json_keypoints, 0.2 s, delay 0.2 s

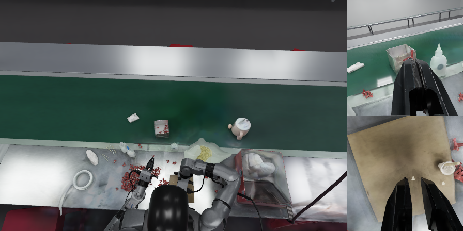R 166 -34 43, -33 11 -94, 19 98 5, 14. L 267 117 128, 96 -27 7, -26 -96 -14, 2. Camera 17 -5 1030, 49 3 -87, 6 -100 0
{"right": {"points": [206.4, -47.3, 155.6, 163.2, -50.5, 42.5, 169.7, -17.2, 44.1]}, "left": {"points": [151.3, 148.7, 120.0, 263.9, 106.3, 126.9, 269.4, 127.0, 129.8]}}

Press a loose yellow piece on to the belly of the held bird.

{"right": {"points": [206.5, -48.4, 152.1, 163.0, -51.8, 39.2, 169.2, -19.6, 40.6]}, "left": {"points": [150.2, 145.4, 121.5, 262.4, 102.8, 131.8, 267.6, 121.9, 134.6]}}
